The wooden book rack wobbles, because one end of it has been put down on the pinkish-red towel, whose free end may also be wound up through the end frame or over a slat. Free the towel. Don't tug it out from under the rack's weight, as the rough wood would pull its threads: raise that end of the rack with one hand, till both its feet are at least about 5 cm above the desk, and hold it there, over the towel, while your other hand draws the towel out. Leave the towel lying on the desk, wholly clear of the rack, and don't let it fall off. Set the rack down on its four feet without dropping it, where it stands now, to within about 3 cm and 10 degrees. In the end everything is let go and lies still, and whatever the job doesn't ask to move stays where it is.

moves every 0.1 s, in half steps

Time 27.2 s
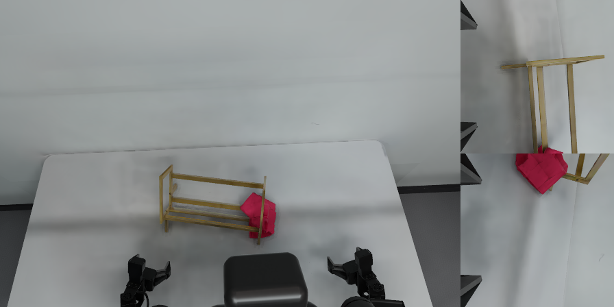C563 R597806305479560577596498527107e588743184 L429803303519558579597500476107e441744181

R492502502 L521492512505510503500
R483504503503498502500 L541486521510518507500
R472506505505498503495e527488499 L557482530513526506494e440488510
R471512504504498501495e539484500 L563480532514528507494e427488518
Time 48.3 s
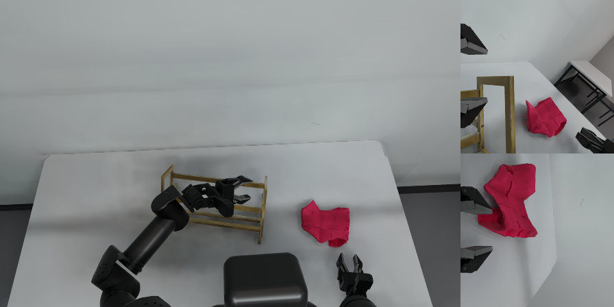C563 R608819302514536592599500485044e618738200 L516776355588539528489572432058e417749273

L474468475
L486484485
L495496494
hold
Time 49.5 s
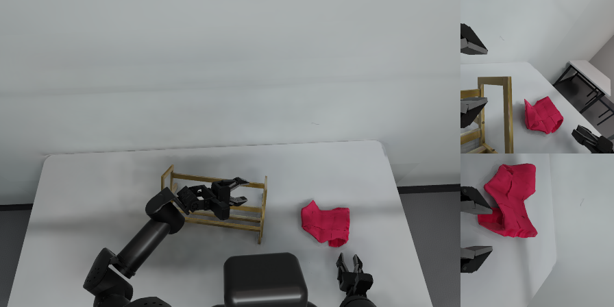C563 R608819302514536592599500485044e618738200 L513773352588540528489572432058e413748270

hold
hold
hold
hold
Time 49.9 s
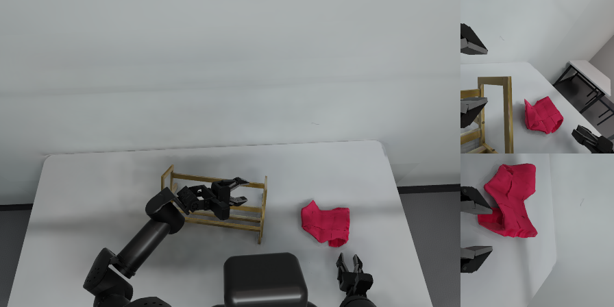C563 R608819302514536592599500485044e618738200 L513773352588540528489572432058e413748270

done
